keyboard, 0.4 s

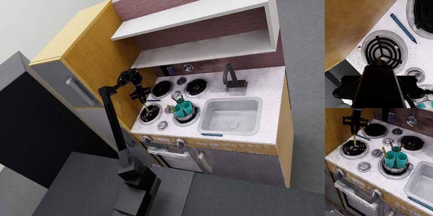R -428 661 815, -23 97 -12, 90 26 36, 7. Camera 749, -31 64 70, 90 44 0

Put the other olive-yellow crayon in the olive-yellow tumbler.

> d55 r65 s36 i18 q12 j22 x7
